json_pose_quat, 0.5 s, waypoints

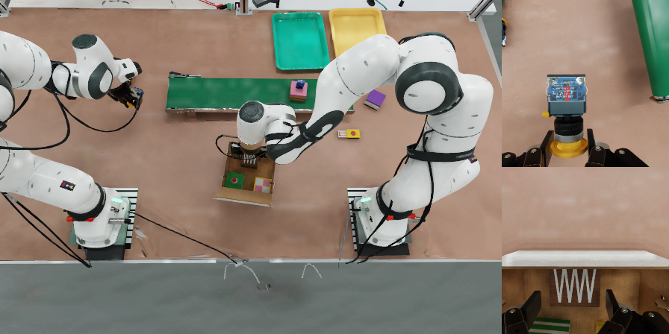R 182 -27 64, 1 0 -100, -15 -99 0, 75. L 388 442 105, 0 -2 -100, -26 -97 2, 40. Camera -224 -12 1124, 33 -2 -95, -1 -100 1
{"right": {"position": [0.182, -0.027, 0.064], "rotation": [0.001, -0.997, 0.073, -0.003], "gripper": 0.075}, "left": {"position": [0.388, 0.442, 0.105], "rotation": [0.010, 0.991, -0.131, 0.003], "gripper": 0.040}}

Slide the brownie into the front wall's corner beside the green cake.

{"right": {"position": [0.174, -0.079, 0.067], "rotation": [0.000, -0.997, 0.073, 0.001], "gripper": 0.009}, "left": {"position": [0.419, 0.369, 0.129], "rotation": [0.000, 0.939, -0.343, 0.000], "gripper": 0.026}}
